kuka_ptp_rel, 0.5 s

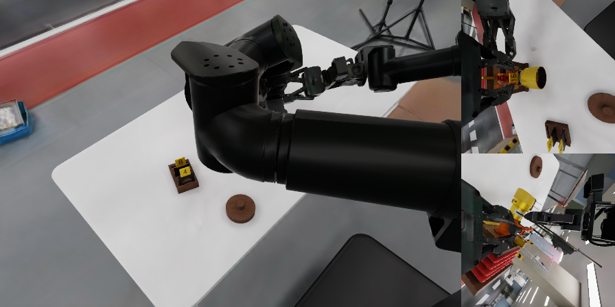R joints -29 -40 54 -75 -7 -29 9, 533 -58 163, 59 80 -14, 70 -42 57, 28. L joints 90 149 78 -94 -60 -36 -41, 519 13 163, 41 -25 -87, 52 85 0, 38. Camera 73 535 789, 45 -44 -77, -70 -71 0

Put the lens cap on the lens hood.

R: PTP_REL {A1 0.20, A2 -0.09, A3 -0.27, A4 -0.74, A5 -6.79, A6 1.84, A7 4.24}
R: GRIP(0.0)
L: PTP_REL {A1 -1.85, A2 -2.63, A3 0.91, A4 -3.97, A5 2.79, A6 -1.03, A7 -2.45}
L: GRIP(40.0)
